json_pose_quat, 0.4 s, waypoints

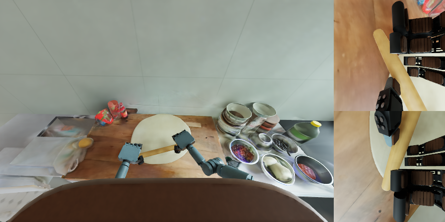R 471 -88 59, -1 -13 -99, -100 -6 2, 31, tips -71 -74 107, -77 -119 114, -51 -122 109, -14 -82 62, 5 -92 53. L 394 195 58, -5 11 -99, 97 24 -2, 30, tips -72 79 103, -76 126 112, -48 123 107, -12 82 61, 8 91 53. Base. Camera 60 2 819, 71 -1 -71, 0 -100 0
{"right": {"position": [0.471, -0.088, 0.059], "rotation": [0.053, 0.727, -0.684, 0.042], "gripper": 0.031, "thumb": [-0.071, -0.074, 0.107], "index": [-0.077, -0.119, 0.114], "middle": [-0.051, -0.122, 0.109], "ring": [-0.014, -0.082, 0.062], "little": [0.005, -0.092, 0.053]}, "left": {"position": [0.394, 0.195, 0.058], "rotation": [0.054, -0.617, -0.785, -0.029], "gripper": 0.030, "thumb": [-0.072, 0.079, 0.103], "index": [-0.076, 0.126, 0.112], "middle": [-0.048, 0.123, 0.107], "ring": [-0.012, 0.082, 0.061], "little": [0.008, 0.091, 0.053]}, "base": [0.000, 0.000, 0.000]}

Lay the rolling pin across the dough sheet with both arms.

{"right": {"position": [0.486, -0.089, 0.059], "rotation": [0.053, 0.713, -0.698, 0.040], "gripper": 0.009, "thumb": [-0.071, -0.075, 0.107], "index": [-0.078, -0.119, 0.114], "middle": [-0.052, -0.123, 0.110]}, "left": {"position": [0.417, 0.197, 0.059], "rotation": [0.054, -0.632, -0.772, -0.031], "gripper": 0.009, "thumb": [-0.073, 0.080, 0.103], "index": [-0.077, 0.126, 0.112], "middle": [-0.049, 0.124, 0.107]}}
